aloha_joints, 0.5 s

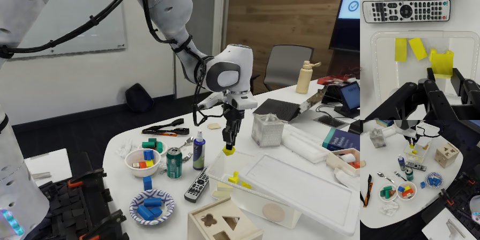R joints 5 42 -7 -102 6 143 56, 657 -13 188, 0 0 -100, 88 47 0, 30. Camera 142 -521 628, 46 77 -44, 86 -51 -1
[0.089, 0.728, -0.117, -1.775, 0.102, 2.502, 0.983, 0.34]

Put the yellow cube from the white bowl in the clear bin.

[0.069, 0.914, -0.097, -1.699, 0.113, 2.612, 0.978, 0.00]
